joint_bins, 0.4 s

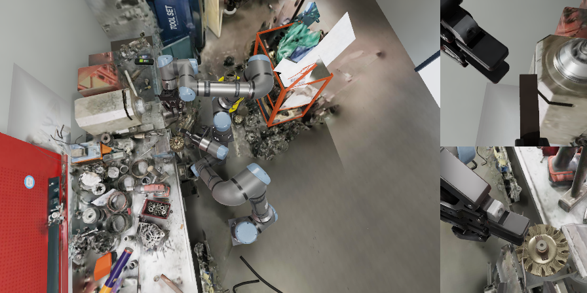R joints -97 -60 -111 -99 124 -82, 272 -364 1236, 6 56 -83, 97 -23 -8, 29. L joints -155 -118 -112 49 115 82, 279 -292 1197, 76 -64 -2, -10 -9 -99, 14. Camera 125 226 2312, -6 -31 -95, -98 19 0

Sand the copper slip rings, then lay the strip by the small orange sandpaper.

132 130 121 136 128 133 87 128 128 128 128 128 128 0
